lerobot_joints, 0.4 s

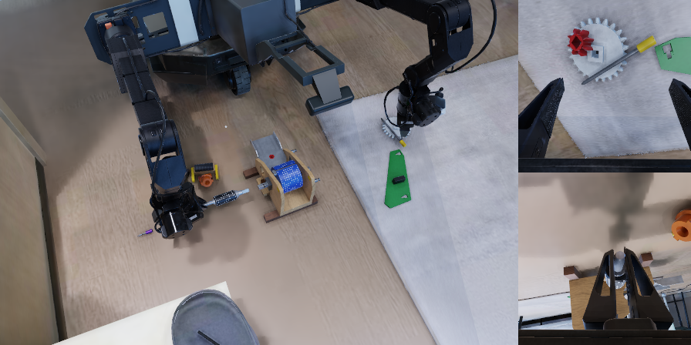R joints -6 98 -57 -14 35 88, 256 -281 67, -15 48 -86, -98 3 19, 10. L joints 3 89 -43 -22 16 -57, 253 394 122, -8 32 -95, 82 -51 -24, 92. Camera 806 -337 1129, -47 20 -86, 39 92 0
{"right_j1.pos": -6.1, "right_j2.pos": 98.0, "right_j3.pos": -57.4, "right_j4.pos": -13.6, "right_j5.pos": 35.2, "right_j6.pos": 88.5, "right_grip.pos": 10, "left_j1.pos": 2.5, "left_j2.pos": 88.6, "left_j3.pos": -43.1, "left_j4.pos": -22.0, "left_j5.pos": 15.7, "left_j6.pos": -57.1, "left_grip.pos": 99}

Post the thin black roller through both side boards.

{"right_j1.pos": 1.1, "right_j2.pos": 96.0, "right_j3.pos": -51.5, "right_j4.pos": -14.5, "right_j5.pos": 28.7, "right_j6.pos": 91.5, "right_grip.pos": 0, "left_j1.pos": 2.5, "left_j2.pos": 88.6, "left_j3.pos": -43.1, "left_j4.pos": -22.0, "left_j5.pos": 15.7, "left_j6.pos": -57.1, "left_grip.pos": 100}
